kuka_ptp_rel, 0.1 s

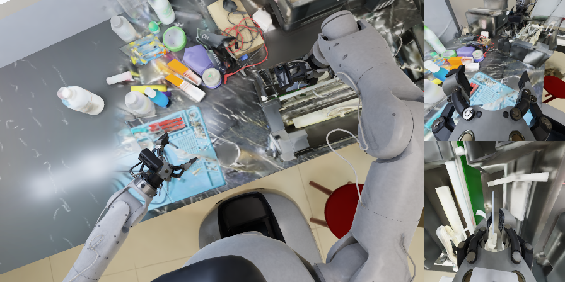R joints 32 -64 -86 -60 -31 -55 -24, 485 -354 85, -5 27 -96, 100 -4 -7, 14. L joints 66 -30 -42 -117 42 -11 3, 391 70 181, 52 -84 -17, -85 -53 1, 103. Camera 276 -103 1005, 12 10 -99, -31 -94 -13

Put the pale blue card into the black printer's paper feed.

R: PTP_REL {A1 0.36, A2 -0.22, A3 -0.17, A4 0.27, A5 -0.11, A6 -0.62, A7 -0.32}
R: GRIP(16.1)
L: GRIP(103.8)
